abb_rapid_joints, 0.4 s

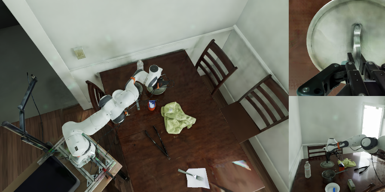R joints -20 68 30 -49 -27 124 -56, 841 -73 120, 21 3 -98, -85 50 -17, 14. Camera 60 -588 1692, 34 29 -89, 64 -76 0
MoveAbsJ [-20.0,67.7,30.2,-48.9,-27.3,124.3,-55.9], vmax, fine, tool0;
g_MoveTo 13.7;

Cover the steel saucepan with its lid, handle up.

MoveAbsJ [-21.5,63.9,31.8,-52.0,-25.9,121.4,-57.2], vmax, fine, tool0;
g_MoveTo 0.4;
